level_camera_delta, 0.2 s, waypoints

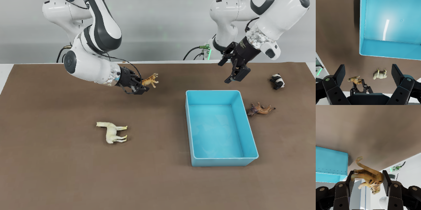R -40 744 634, 64 70 32, -46 1 89, 52. L 268 645 614, -43 90 -3, 12 3 -99, 88. Camera 888, 2 81 58, 100 -3 0

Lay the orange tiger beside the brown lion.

R559479487501516502460 L500500500500502499500
